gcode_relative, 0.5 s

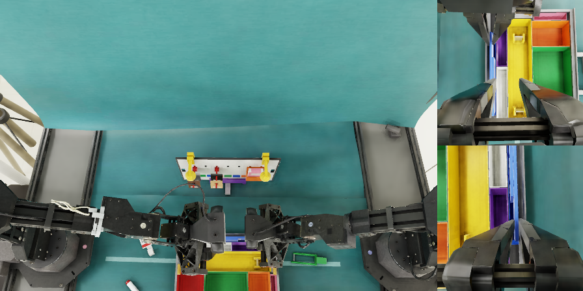R 30 -68 70, 4 56 -82, 100 -1 4, 3. L -3 22 181, 1 -58 -81, -100 -1 0, 26. Camera -147 -4 1031, 42 3 -91, 2 -100 -2

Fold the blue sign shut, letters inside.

T1 G91 G1 X0.1 Y-0.3 Z0.2 A0.0 B0.0 C0.0 S18.3
T2 G91 G1 X8.7 Y5.4 Z-3.8 A-2.6 B-2.3 C7.2 S45.6
